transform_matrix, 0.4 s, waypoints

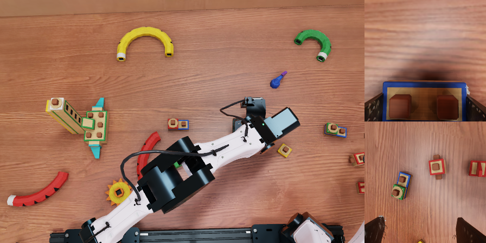R 185 -429 187, 30 -29 -91, -95 -3 -30, 61. L 321 -171 17, 50 -4 -87, -3 -100 3, 63. Camera 19 24 908, 34 1 -94, -2 -100 -1
right matrix: -0.060 -0.952 0.300 0.185 -0.955 -0.033 -0.295 -0.429 0.290 -0.304 -0.907 0.187; gripper: 0.061
left matrix: 0.866 -0.029 0.498 0.321 -0.009 -0.999 -0.041 -0.171 0.499 0.031 -0.866 0.017; gripper: 0.063

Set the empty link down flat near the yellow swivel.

right matrix: -0.058 -0.952 0.300 0.185 -0.955 -0.034 -0.293 -0.429 0.289 -0.304 -0.908 0.187
left matrix: 0.870 -0.028 0.492 0.319 -0.011 -0.999 -0.037 -0.172 0.493 0.027 -0.870 0.014; gripper: 0.092
